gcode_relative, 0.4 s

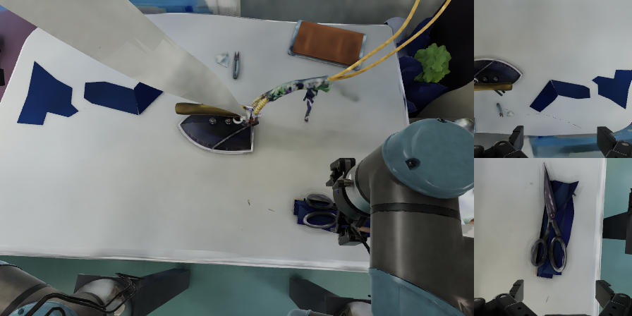R 267 -204 185, -1 0 -100, -100 -6 1, 87. L 372 362 432, 48 -3 -88, 2 100 -2, 88. Camera 173 -34 727, 33 6 -94, 8 -100 -4

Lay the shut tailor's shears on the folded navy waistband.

T1 G91 G1 X0.0 Y0.0 Z0.0 A0.0 B0.0 C0.0 S87.4
